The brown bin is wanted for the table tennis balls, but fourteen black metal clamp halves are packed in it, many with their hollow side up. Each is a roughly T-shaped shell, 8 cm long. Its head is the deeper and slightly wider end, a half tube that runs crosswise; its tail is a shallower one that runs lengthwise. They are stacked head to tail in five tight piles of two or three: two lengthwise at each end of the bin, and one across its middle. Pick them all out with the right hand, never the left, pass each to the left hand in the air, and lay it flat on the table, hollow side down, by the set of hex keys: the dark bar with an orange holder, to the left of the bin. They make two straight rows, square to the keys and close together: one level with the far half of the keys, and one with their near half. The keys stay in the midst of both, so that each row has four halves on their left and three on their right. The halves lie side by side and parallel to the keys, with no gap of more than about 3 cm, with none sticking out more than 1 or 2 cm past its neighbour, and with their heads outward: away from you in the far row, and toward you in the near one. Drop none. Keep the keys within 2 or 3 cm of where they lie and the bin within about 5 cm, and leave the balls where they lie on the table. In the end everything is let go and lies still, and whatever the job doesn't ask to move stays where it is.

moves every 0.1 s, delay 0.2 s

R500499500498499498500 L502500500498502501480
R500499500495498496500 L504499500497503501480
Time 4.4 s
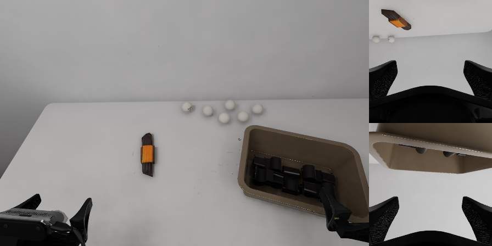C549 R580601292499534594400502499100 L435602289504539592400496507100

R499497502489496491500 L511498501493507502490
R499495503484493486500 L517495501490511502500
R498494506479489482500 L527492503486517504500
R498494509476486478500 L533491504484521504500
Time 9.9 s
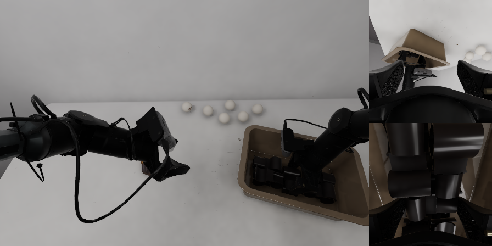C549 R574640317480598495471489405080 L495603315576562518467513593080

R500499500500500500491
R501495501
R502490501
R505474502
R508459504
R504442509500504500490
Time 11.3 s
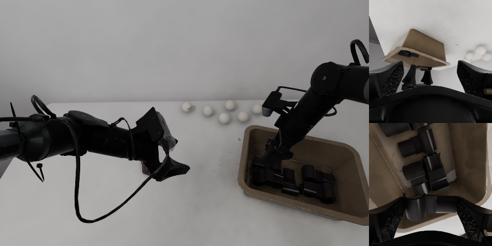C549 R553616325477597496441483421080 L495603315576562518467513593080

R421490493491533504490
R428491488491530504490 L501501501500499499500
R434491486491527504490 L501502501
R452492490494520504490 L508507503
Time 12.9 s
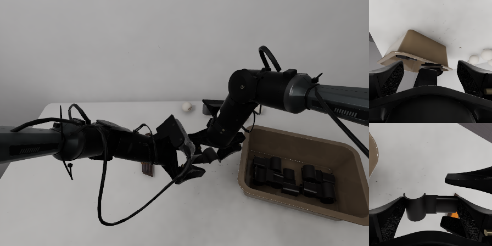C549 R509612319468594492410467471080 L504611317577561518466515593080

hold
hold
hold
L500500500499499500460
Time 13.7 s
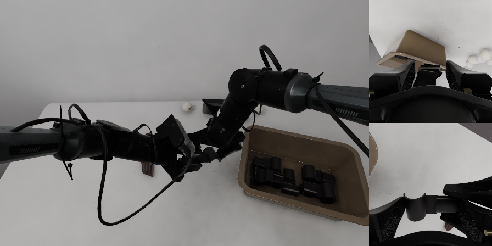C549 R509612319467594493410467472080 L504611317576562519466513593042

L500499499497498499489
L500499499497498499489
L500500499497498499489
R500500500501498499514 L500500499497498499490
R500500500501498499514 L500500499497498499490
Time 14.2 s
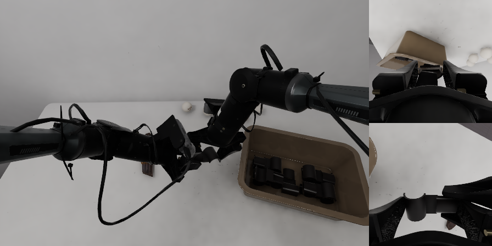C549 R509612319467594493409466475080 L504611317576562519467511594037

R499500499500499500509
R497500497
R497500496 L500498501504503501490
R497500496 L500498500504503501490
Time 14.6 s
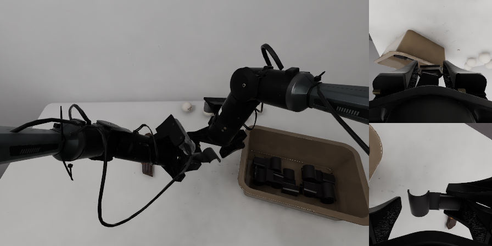C549 R510612320468595494410468471092 L504611317576562519463518591036

R500497498 L496504498504503501490
R503495500 L492509496503502500490
R513490506500499500500 L492514492495501502490
R524487511502498499500 L493516491487500503490
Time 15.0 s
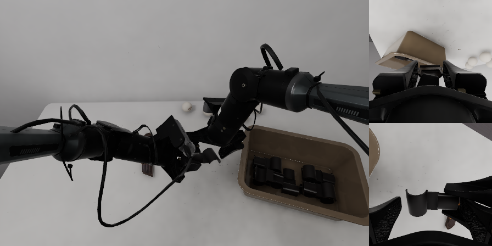C549 R509611319467594494410467471092 L503612317576562519465515592036

R541494515505491498500 L496515492479497507490
R553502518508486497500 L498513495476496509490
R563510516510481495500 L495511500477492513490
R567514513511479494500 L492512502478491516490
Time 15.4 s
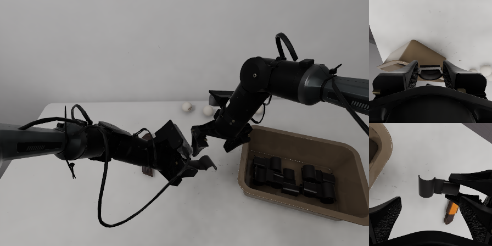C549 R515607322466594495413467465092 L501616315573567511463526589036

R569515509511478493507 L489512506480488518490
R569515507512477493507 L486512510482485520490
R568515503511477493500 L481511516486481521490
R567515499511476493500 L479510521489479522490
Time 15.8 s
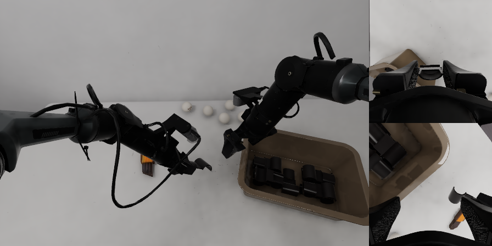C549 R534610325470596498422475442097 L499619317560580502447538576036

R565515494510476493500 L476507528493476522490
R564514491509475492500 L475504532496474522490
R561514487508476492500 L474499538501471521490
R559514484507476492500 L474495542505469520490
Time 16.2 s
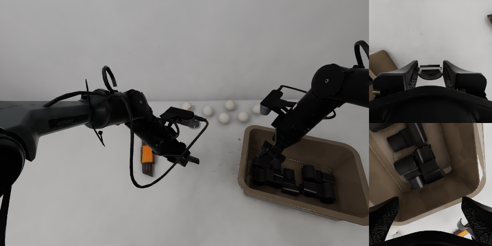C549 R554614324475597502440486421098 L493621324539592503423531555036

R550513483505479493500 L475499547509467517490
R542511484504482494500 L476504551513466515490
R531509487503487495500 L481509550516468511490
R523507490502491496500 L486511550518472508490
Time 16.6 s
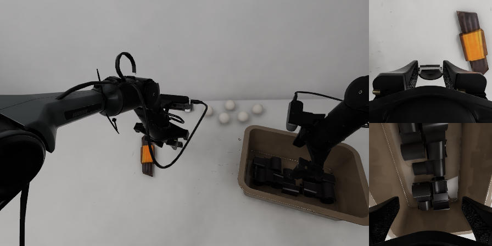C549 R570617319480598504462496408098 L485621337515598516404511525036

R516505494500496497500 L493507540516480504490
R512504496 L499503531513487501490
R510504497 L502499519509494500490
R509504497 L504497513506499499490
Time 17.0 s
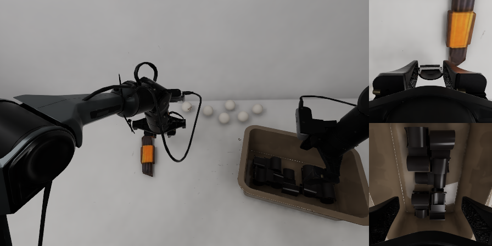C549 R575618317482598505471499404098 L479625349497595531400499495036

R509504497 L504496509504501499490
R507504497 L504496508504502500490
R504503497 L504497508504502500490
R502502499 L504497507503501500490
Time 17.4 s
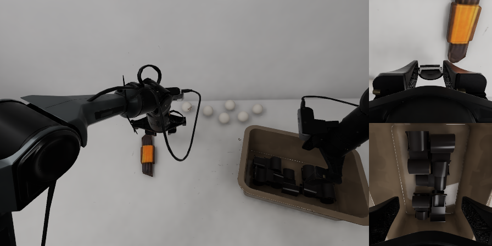C549 R576618316483598505471499404098 L479626351496594534400499491036

L503497506503501499490
L502498504
L501499502
hold
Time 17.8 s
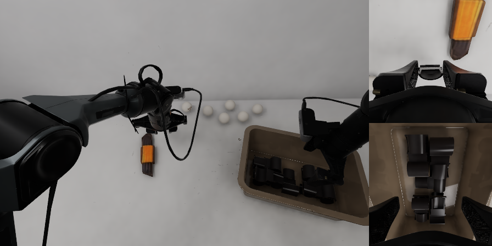C549 R577619316483599504471499404098 L480625353497593536400500492036

hold
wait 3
R498505501 L499507499500500500505
R497510501 L499514500
R494525502 L500522498
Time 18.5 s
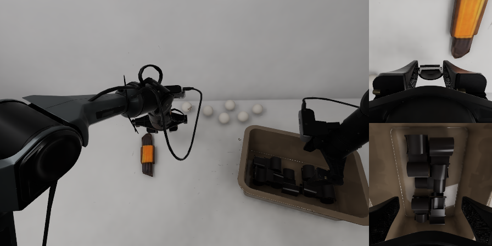C549 R577619316483599504471499404098 L480625353497593537400500492036

R492536501 L499528496
R489545501 L500529490
R488549502 L501527487
R489540502 L502525487
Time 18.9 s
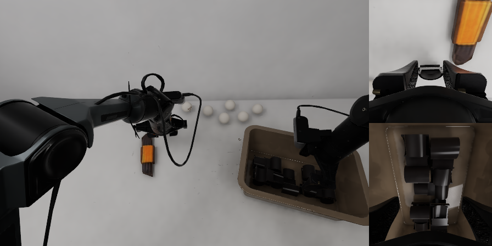C549 R577626316485599504471499404098 L480630353497593538400500492036

R491530503 L502528487
R493519502 L501532487
R494514501 L500533488497500501500
R495508500 L498528490497500502500
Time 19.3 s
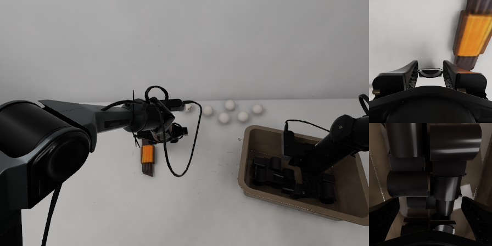C549 R575641317484599504471499404098 L481635350498592540400501492037

R495504499 L497522491496500502500
R496502499 L496516493497499502500
R496502498 L496512494497499501500
R496501498 L496511494497499501500
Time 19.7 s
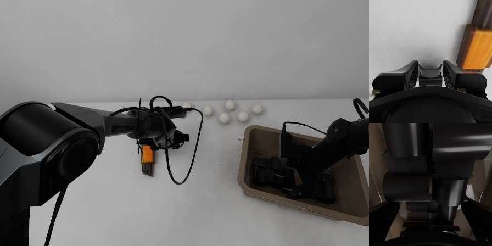C549 R574643317484599504471500404098 L481640349498592540400501493037

R496502498 L495511494497500502500
R496502498 L496510494497500501500
R496501498 L496508495
R497501498 L497505495
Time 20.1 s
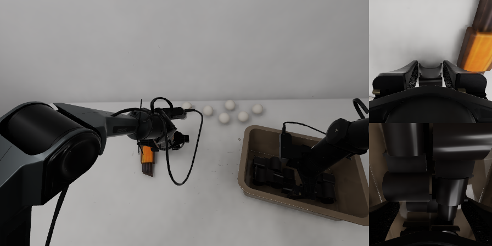C549 R574643317484599505471500404098 L481642349498592540400501493037

R497502498 L498503496
R497501498 L498502497
R497501498 L498500499
R498501498
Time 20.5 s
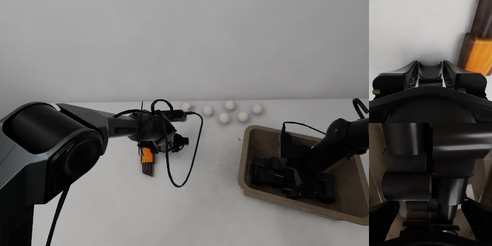C549 R574643317484599505471500404098 L481643348498592538400500494037

R498502498
R498502498 L500498501
R498501498
R498501498 L500498501
R498501498
R498501498
R498501498
R498501498
R498501498
R498501498
R498501498
R498501498
R499501498500501501472 L500499501500500500514
R499501498500501501472 L500499501500500500508
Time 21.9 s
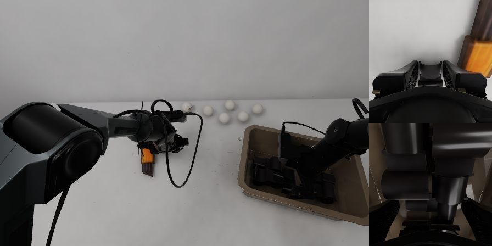C549 R574643317484599505471500404098 L481644347498593538400500493037

R499501498499501500485 L501499501
R500502498499500500491 L501499502
R500501498499500500492 L501499502
R500501499500500500492 L501499502
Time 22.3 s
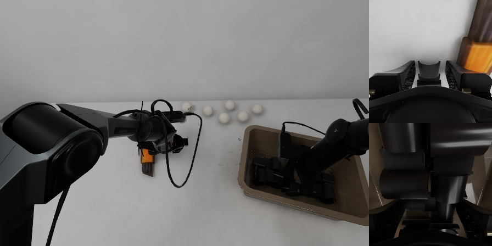C549 R573643317483598505470500404080 L480644347497593537400500492045

hold
R501497498 L501497501
R501493499 L501495500
R503480498 L501484495
R505467498 L502474491
R508447499 L500468479497506500500
R511432501 L498468469493512500500
R497433509499508501490 L498478462489519499535
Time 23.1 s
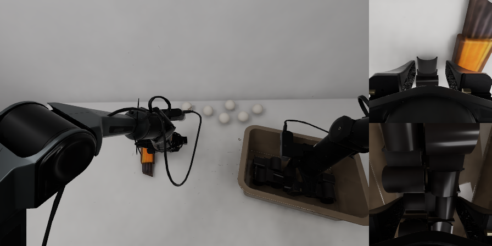C549 R573638316483598504470499404080 L480639345496593536400499492045

R480439514497516503490 L499487461487523498535
R459458518495524504490 L501492462488525495521
R444472519493528505490 L504492464489526492500
R436481517492530506490 L508488466492526489500
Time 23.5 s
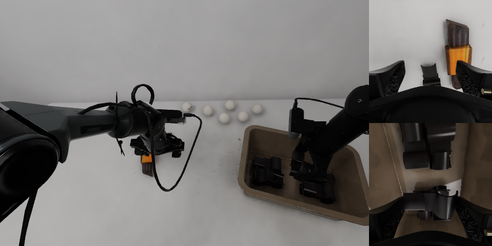C549 R572621319482598504464497407080 L479632335502596527400500509076

R432486514491531506490 L512485469495526487500
R429487508490530506490 L515482471498526485500
R427486504490530506490 L517480474501527484500
R427486497489529506490 L519477477505526482500
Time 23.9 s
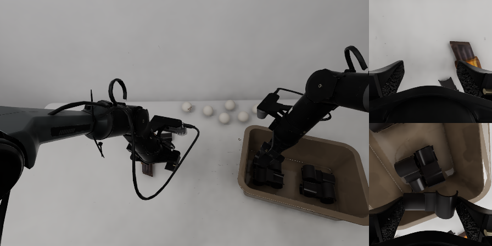C549 R552616324478597502438487423080 L480629324518598512407513536079

R427486493488529506490 L520475480507525480500
R435487489489526505490 L520472484511524479500
R443487487490523504490 L520469486514523479500
R459488490493516503490 L520465491519521479500
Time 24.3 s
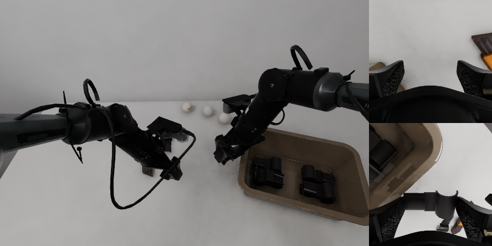C549 R524615323472596497416474452080 L487622316543590506429530563079

R472488494495511502490 L519463494522519479500
R486489498498506502490 L518462498525517480500
R494489501500503501490 L517461502528515480500
R498489503 L526480506522510486500
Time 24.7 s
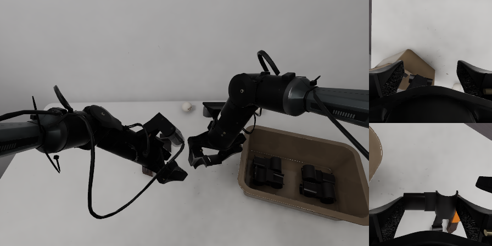C549 R510615319469595493410469470080 L492611313564576511453528584079

R499489504 L535499509515506490500
R499489504 L531511507506502495500
R500490504 L523516505
R500491503 L512509503
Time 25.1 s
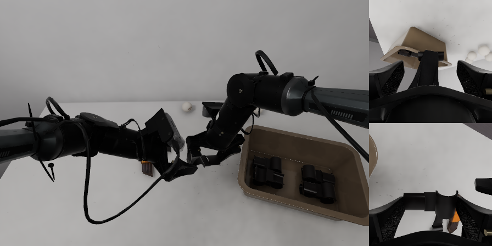C549 R510614319469595493409468472080 L499605315577562518466515593079

R501494502 L506504502
R501495502 L504501501
R501496502 L503501501
R500498501 L503501500
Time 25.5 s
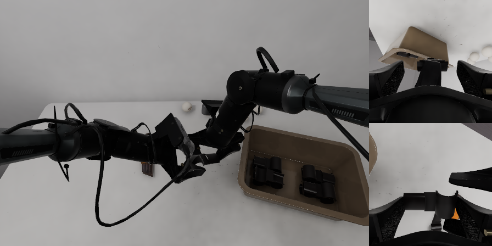C549 R509613319469595493410468471080 L504608316578560519467514593079

L503501500
L502501500
hold
hold
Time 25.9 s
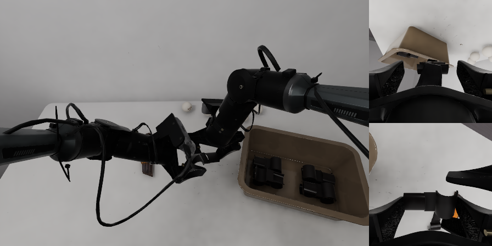C549 R509612319468595494410468471080 L505609316578560519467514593079

hold
L500500500500500501460
L500500500500500501460
L500500500500500500471
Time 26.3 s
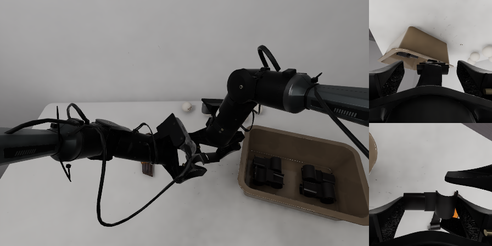C549 R509612319468595494410468471080 L505609316578560519467514593072

L500500499500500500490
L500500499499499500492
L500500499498499500493
L500500499498499500493
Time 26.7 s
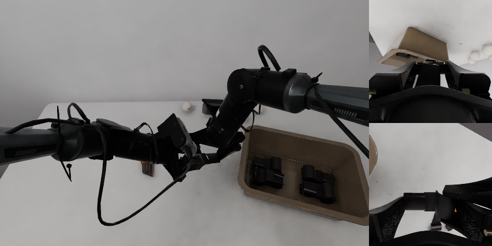C549 R509612319469595493409468472080 L505609317577561519468512594043

R500500501500500501514
R500500501500499501514
R499500500500500500508
hold
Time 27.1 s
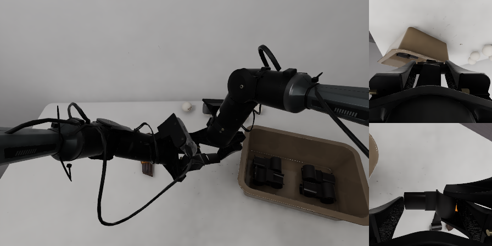C549 R510612319469595493409468472087 L505609317577561519467514593042

hold
hold
R502496501 L496505498
R505493502 L491511496
R518491505500504498500 L490516488494500502490
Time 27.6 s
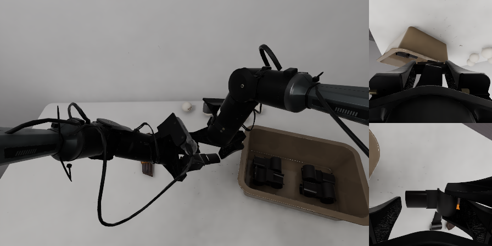C549 R510612319469595494410468472092 L505609317577561519466515593042

R530490507500507496500 L492519482486499503490
R549500506501516493500 L494518479478497507504
R562512502502522489500 L495517477474496510500
R569520497502526488500 L493514480474493513490
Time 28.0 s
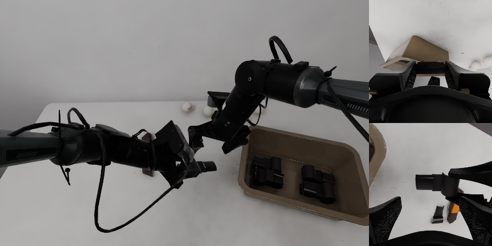C549 R512608321468595497409468473092 L503613314576564516466517593042

R570521497504527489500 L492513482476491515490
R569520493506527490508 L488512487478488518504
R567519490507526490508 L485511492481486519500
R558517488506523492500 L481510498484484521490
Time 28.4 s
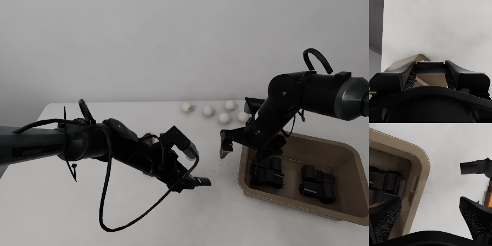C549 R535613320481598507402481500094 L500618307563577501454537581042

R550515488505519494500 L479509502487482522490
R536511490504514496500 L477507508491479522504
R526508492503509497500 L476506512495476522500
R515505496502505498500 L476502518499474521490
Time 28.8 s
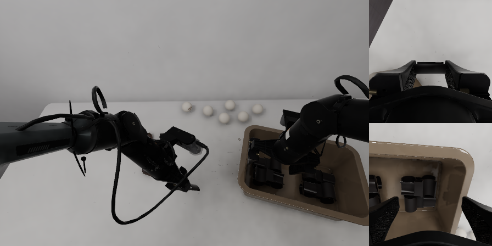C549 R552617316491598516403488522099 L495621306547588497435537567042

R509504498501503498500 L477499523502473520490
R506503499 L478494529507471517504
R505503498 L478491532510470516500
R504503498 L482498535513470512490
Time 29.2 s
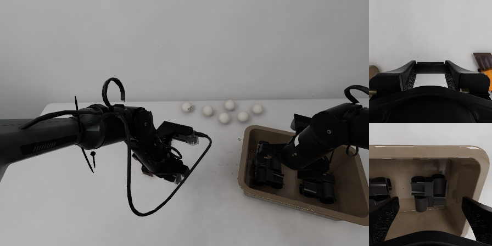C549 R557618314495598519405489528099 L488622311525597504413520545042

R504503498 L486504539516470510490
R503502498 L493510537517474505504
R502501499 L499510536518478502500
R502501500 L503506528514485499490
